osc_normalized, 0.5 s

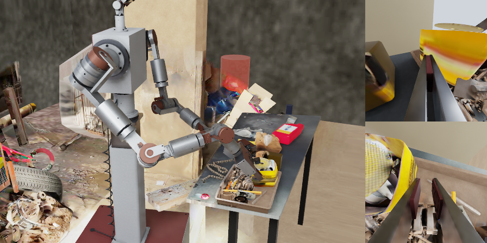R 665 -196 79, 62 18 -76, 16 -98 -10, 16. L 659 -15 65, 74 -64 -22, -65 -76 0, 0. Base. Camera 576 -1790 908, -15 93 -34, 99 16 0

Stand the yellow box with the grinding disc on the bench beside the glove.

[0.102, 0.031, -0.007, 0.000, 0.000, 0.000, 0.61, 0.023, -0.052, 0.004, -0.003, 0.000, 0.001, 1.00, 0.000, 0.000, 0.000]
